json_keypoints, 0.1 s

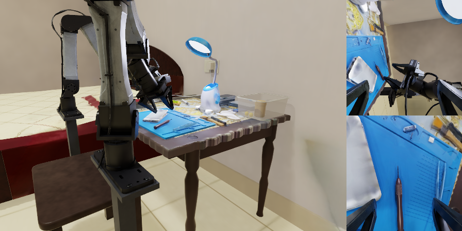R 246 -105 63, 52 -3 -85, 41 -87 28, 71. L 316 120 149, 22 -97 -9, -10 -11 99, 86. Camera -151 -736 241, 55 79 -27, 82 -58 0
{"right": {"points": [183.0, -100.6, 164.7, 227.4, -64.9, 49.6, 264.4, -144.3, 75.5]}, "left": {"points": [290.1, 237.1, 159.0, 311.2, 114.6, 201.1, 321.6, 126.4, 96.0]}}

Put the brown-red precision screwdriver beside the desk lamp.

{"right": {"points": [181.1, -101.2, 159.5, 225.8, -69.1, 44.2, 261.3, -145.0, 70.2]}, "left": {"points": [289.9, 237.2, 159.0, 311.0, 114.7, 201.2, 321.5, 126.4, 96.0]}}
